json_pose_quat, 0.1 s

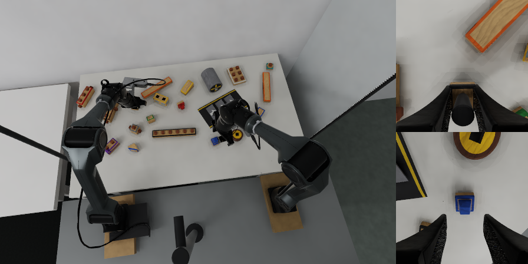R 263 -101 72, -5 21 -98, -96 -29 -1, 49. L 461 252 30, 25 -7 -97, -24 -97 1, 30. Camera -46 -5 908, 37 -2 -93, -9 -100 -2
{"right": {"position": [0.263, -0.101, 0.072], "rotation": [0.068, -0.800, 0.591, 0.084], "gripper": 0.049}, "left": {"position": [0.461, 0.252, 0.030], "rotation": [0.018, 0.984, -0.119, 0.128], "gripper": 0.030}}

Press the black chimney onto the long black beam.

{"left": {"position": [0.447, 0.232, 0.062], "rotation": [0.026, 0.972, -0.197, 0.129], "gripper": 0.000}}
